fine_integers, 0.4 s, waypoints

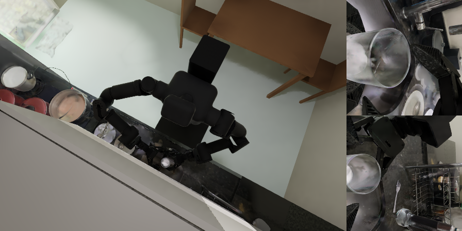R 350 48 145, 14 84 -53, 99 -17 0, 95. L 362 31 72, 60 -60 -53, -71 -71 0, 71. Camera 280 71 1357, -22 -12 -97, -47 88 0
34972,4763,14528,-17598,-14891,-9819,9460,36237,3127,7247,22761,-9413,12638,7148

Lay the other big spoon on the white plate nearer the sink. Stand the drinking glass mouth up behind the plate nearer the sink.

35168,5681,14018,-17635,-14844,-9824,9460,36225,3144,7223,22762,-9404,12645,3102
